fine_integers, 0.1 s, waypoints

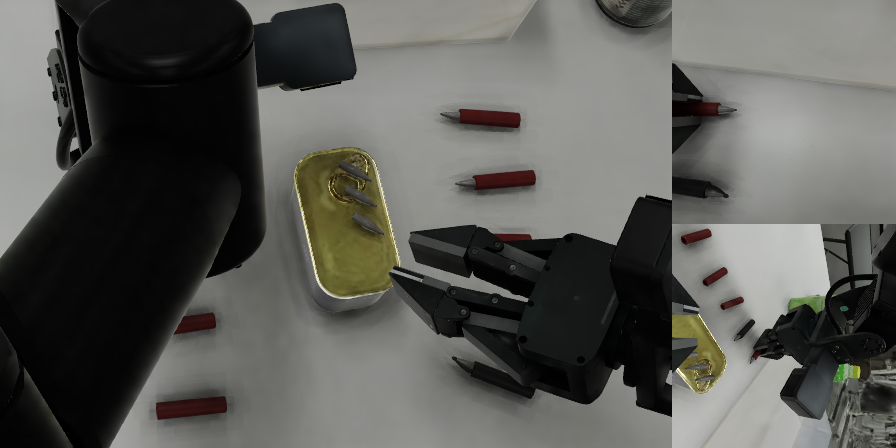R 416 -33 99, 47 77 -42, 86 -52 0, 18. L 560 146 17, 32 7 -95, -93 -19 -32, 11. Camera 179 175 856, 33 -19 -93, -8 -98 17
41581,-3330,9916,-19885,-11227,-12656,1789,56019,14629,1658,-22211,18151,-2977,1082

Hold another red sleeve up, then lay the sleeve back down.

41615,-3382,9877,-19915,-11181,-12653,1836,56019,14629,1658,-22224,18119,-2960,0
